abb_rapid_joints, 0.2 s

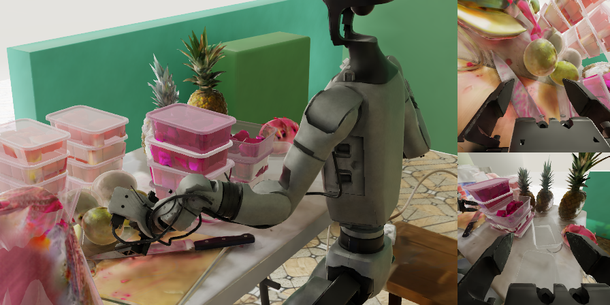R joints 19 -15 -72 -42 18 51 84, 163 -275 184, 89 38 -26, 38 -92 -4, 82. L joints -27 21 44 10 -5 67 -41, 354 275 55, 84 -25 -47, 9 -81 59, 82. Camera -329 1191 640, 42 -83 -36, -89 -45 0
T_ROB_R: MoveAbsJ [19.2,-14.9,-71.6,-41.9,17.9,50.9,83.9], vmax, fine, tool0;
T_ROB_R: g_MoveTo 81.8;
T_ROB_L: MoveAbsJ [-26.5,20.9,43.9,10.1,-5.4,66.5,-40.9], vmax, fine, tool0;
T_ROB_L: g_MoveTo 81.8;

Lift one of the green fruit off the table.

T_ROB_L: MoveAbsJ [-27.2,21.0,43.5,9.5,-5.2,66.4,-40.9], vmax, fine, tool0;
